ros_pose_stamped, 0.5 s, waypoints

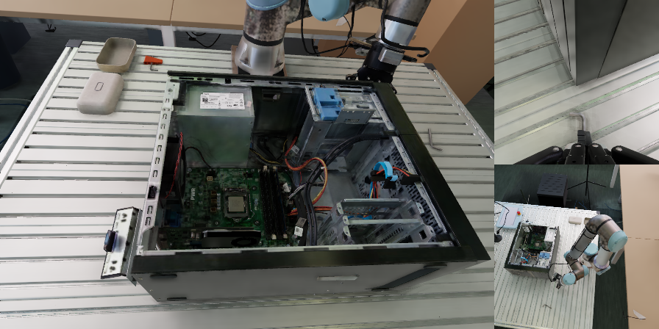R -242 221 28, 13 32 -94, 92 -40 0, 2. Camera 129 734 483, -12 -59 -80, -99 6 10
pose: {position: {x: -0.2423, y: 0.2213, z: 0.0275}, orientation: {x: -0.823, y: -0.540, z: -0.145, w: 0.098}}
gripper: {position: 0.0022}

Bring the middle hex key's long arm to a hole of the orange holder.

pose: {position: {x: -0.2771, y: 0.2025, z: 0.0273}, orientation: {x: -0.823, y: -0.541, z: -0.145, w: 0.097}}
gripper: {position: 0.0004}
